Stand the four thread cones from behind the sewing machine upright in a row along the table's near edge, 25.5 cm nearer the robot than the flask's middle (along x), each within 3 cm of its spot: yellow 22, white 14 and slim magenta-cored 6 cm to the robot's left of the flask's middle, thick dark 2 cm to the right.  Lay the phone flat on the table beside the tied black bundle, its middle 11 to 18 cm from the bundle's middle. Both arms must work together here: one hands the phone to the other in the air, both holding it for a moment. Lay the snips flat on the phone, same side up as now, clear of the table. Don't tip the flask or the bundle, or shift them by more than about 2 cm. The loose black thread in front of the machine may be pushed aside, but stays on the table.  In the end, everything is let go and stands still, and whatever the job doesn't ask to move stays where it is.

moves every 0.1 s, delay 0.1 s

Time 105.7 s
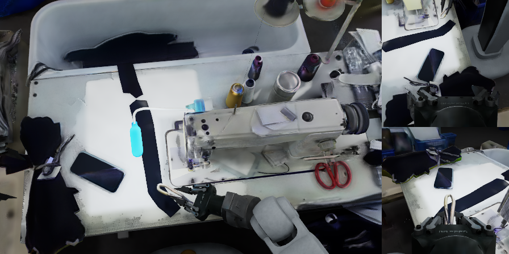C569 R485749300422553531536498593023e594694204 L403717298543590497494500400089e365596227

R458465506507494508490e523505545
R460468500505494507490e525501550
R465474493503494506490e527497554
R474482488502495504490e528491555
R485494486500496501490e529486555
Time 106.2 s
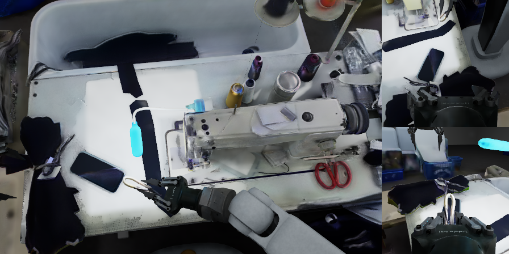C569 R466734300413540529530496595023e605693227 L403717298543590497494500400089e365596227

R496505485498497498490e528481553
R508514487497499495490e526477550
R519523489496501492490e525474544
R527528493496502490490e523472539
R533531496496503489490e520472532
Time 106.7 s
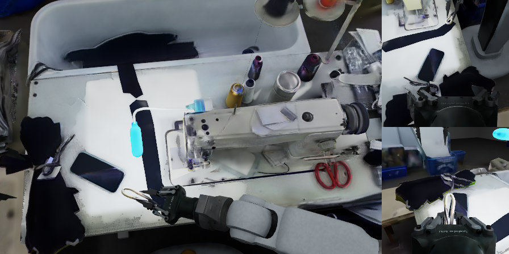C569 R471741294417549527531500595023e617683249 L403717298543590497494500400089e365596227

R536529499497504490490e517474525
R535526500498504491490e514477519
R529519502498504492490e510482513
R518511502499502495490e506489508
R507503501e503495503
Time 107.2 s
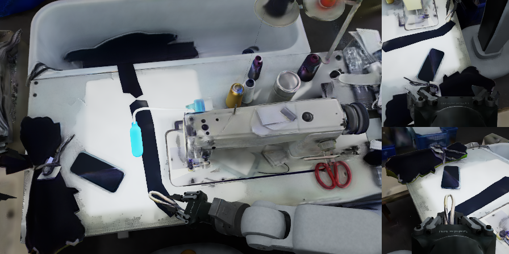C569 R485752294427561529537500593023e623674259 L403717298543590497494500400089e365596227

R503501501
R502500502
R502500502
R502500502
R501500502
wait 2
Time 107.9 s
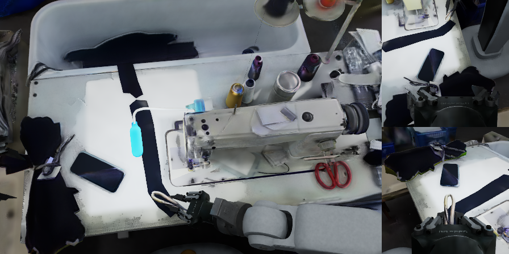C569 R486752294427562530537500593023e623674260 L403717298543590497494500400089e365596227

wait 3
R491503500499501499490
R482505501499502498490
R472504502499503498490
R469506502498504497490
R466506502498504497490
R466506503498504497490
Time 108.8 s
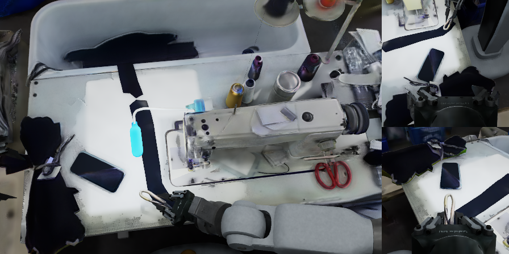C569 R475755295432566532542499591023e614682262 L403717298543590497494500400089e365596227

R467506506498504497490
R466505509498504497490e463517519
R467504513498504497490e462513524
R467503517500503497490
R468503519499504497490
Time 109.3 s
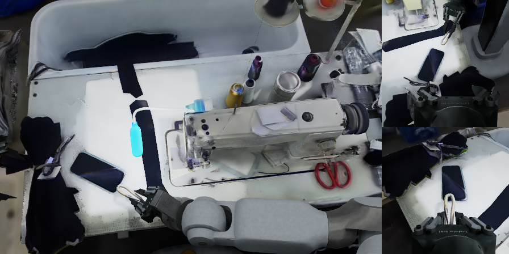C569 R459757299438571534548500588023e596692268 L403717298543590497494500400089e365596227

R468503520498504497490e461505522
R480500516500503499490e476496526
R481500518501502499490
R477504518499503497490
R479500515499503498490
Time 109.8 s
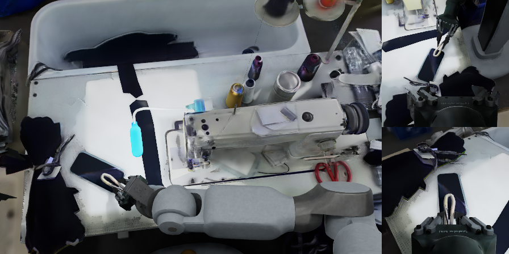C569 R445759308444574536553500585023e579693278 L403717298543590497494500400089e365596227

R480500516499503499490e475491524
R481504517499503498490e474487529
R480499519502502498490
R485504512
R488508509499501499490e483489517
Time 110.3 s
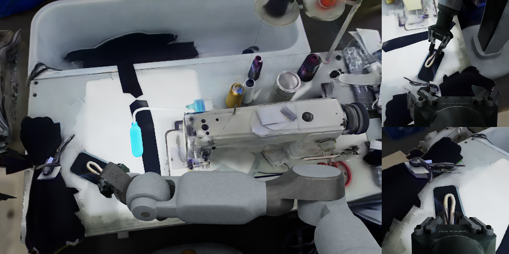C569 R437759315446576537557500582023e567691285 L403717298543590497494500400089e365596227

R490508509e484485521
R492505511501501499490
R495506506
R496506502e491491511
R497506500e493489514
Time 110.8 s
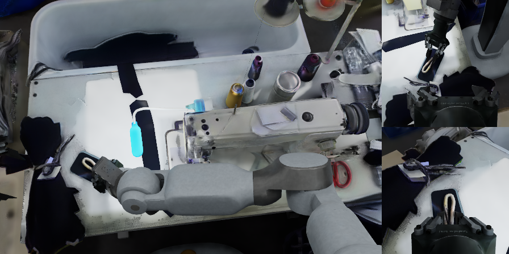C569 R432762318448577537558501581023e561688290 L403717298543590497494500400089e365596227

R499506503
R499507502
R499507500
R498504499e495494507
R499502499500500500523e496494507
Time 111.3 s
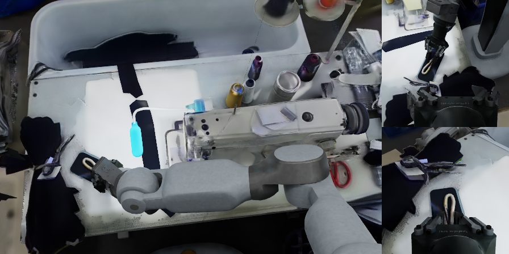C569 R432765319448577537558500581023e559685293 L403717298543590497494500400089e365596227

R500500500501500499523
R500501500501500499519
R499501498500500500506
hold
hold
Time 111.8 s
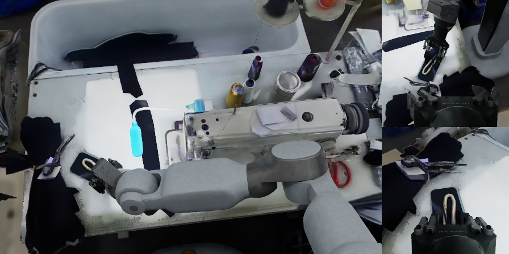C569 R432765319448577538558500581044e559684295 L403717298543590497494500400089e365596227

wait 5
R505492497
R509483494
R516478488499500499500
R521477485499501498500e519489509
R526482482498501498500e520488509
R528487480498501497500
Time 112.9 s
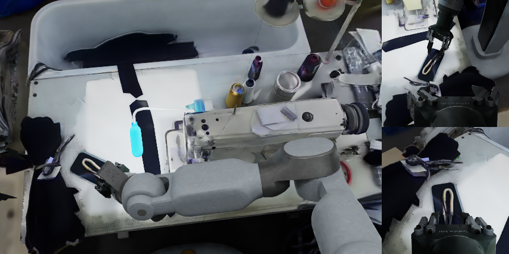C569 R440758313451579537560500580044e565682296 L403717298543590497494500400089e365596227

R523494485498501497500
R521494483498501498500e513491505
R527493482497502497500e515488508
R525493484498501497500
R524492485498501497500
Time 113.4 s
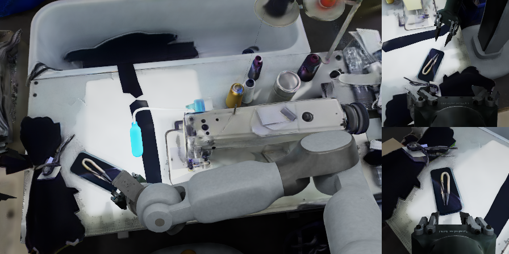C569 R453755305456583535563500578044e573678298 L403717298543590497494500400089e365596227

R529492483497502497500
R526492484497502497500e515488506
R527489487498502497500e514484509
R529484491499502497500
R528486492498502498500
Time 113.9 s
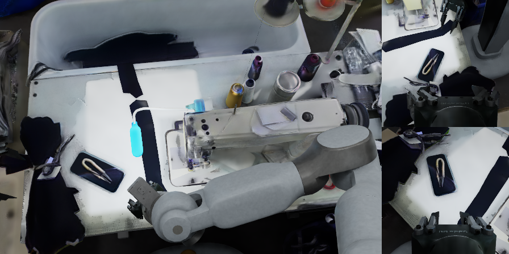C569 R467751298463587533566499575044e581674300 L403717298543590497494500400089e365596227

R526484494498503499500
R530481497498504498500e520479507
R528481498498503498500e518476510
R533475503499503498508
R541470504499505498508
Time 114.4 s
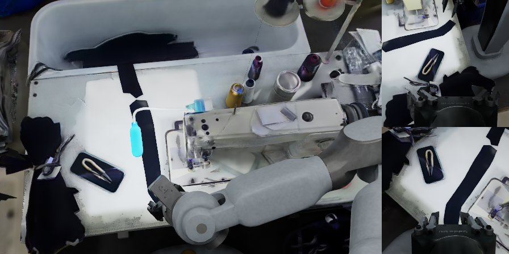C569 R481743296468590531570500571045e591666301 L403717298543590497494500400089e365596227

R543463510499506499510
R541462512499506499506e536459500
R539462516500506499507e535454499
R538462516500506499505
R537466517500506500507
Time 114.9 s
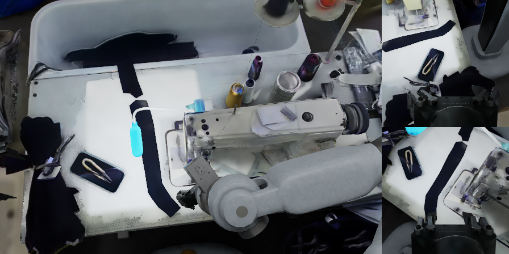C569 R504726301475592531578500562058e610648298 L403717298543590497494500400089e365596227

R535468519501505500505
R533474519501505500506e531462481
R529478519501505500500e526464481
R523485515501503499500
R522487516502503500500
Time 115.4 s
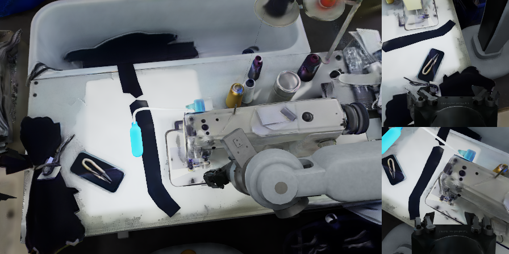C569 R518715309478592533583500556064e625633290 L403717298543590497494500400089e365596227

R525487518501504500500
R523488517501504500500e517481479
R522490520502503501500e515482479
R526492523502504500500
R527493524502505500500
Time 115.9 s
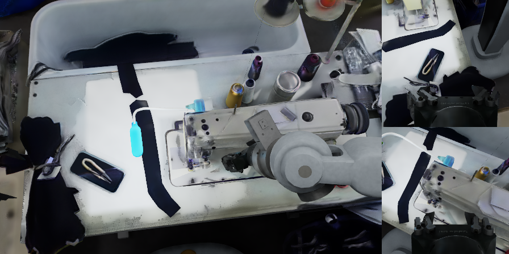C569 R531710318480591536586499550065e634626278 L403717298543590497494500400089e365596227

R525494524502504500500
R526495527503504500500
R525496526503504501500
R525498526502504501500
R526499528502504501500e506491486
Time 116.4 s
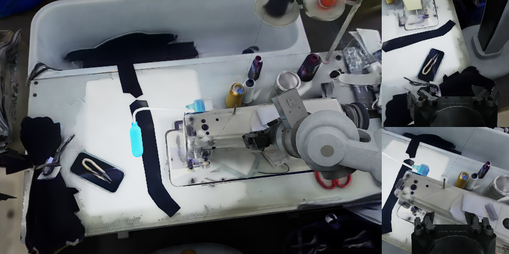C569 R542708330481590540589499545065e639623268 L403717298543590497494500400089e365596227

R523498527503504500500e504491490
R524499526503504500500
R523500527503504501500
R526501527502504501500
R525501526502504501500
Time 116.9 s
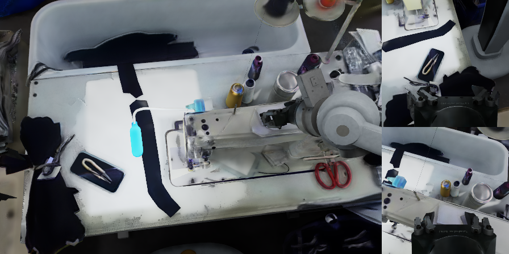C569 R553708343482587545592499540065e641621262 L403717298543590497494500400089e365596227

R527500528503504500500
R527500529503504501500
R517500518501503501500
R518501518501503500500e500494501
R520500523502503500500e499493502
